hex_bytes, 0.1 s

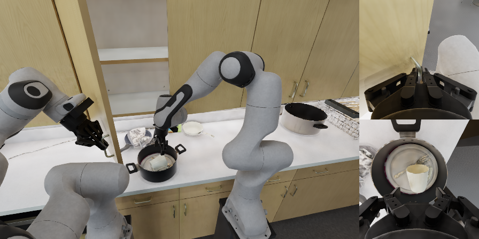R -119 720 814, -15 98 -14, 49 -5 -87, 85. L -286 443 530, 60 80 -6, -9 -1 -100, 8. Camera 889, 0 53 85, 100 0 0

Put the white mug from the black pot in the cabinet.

8107F989A800800800000800800800800800800FFF
